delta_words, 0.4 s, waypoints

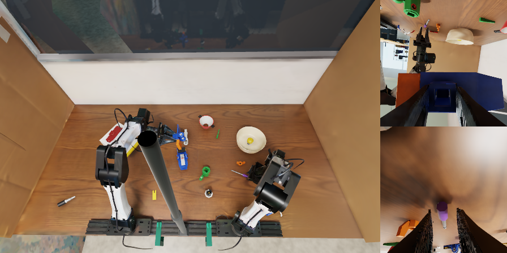R 302 988 334, -35 92 16, -42 -1 -91, 31. L -89 817 477, 94 34 -6, 2 12 99, 27. Camera 1017, -1 83 55, 100 1 0

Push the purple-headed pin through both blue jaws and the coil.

R left 5 down 11 away 4 tipaway 0 open 1 L right 0 close 27
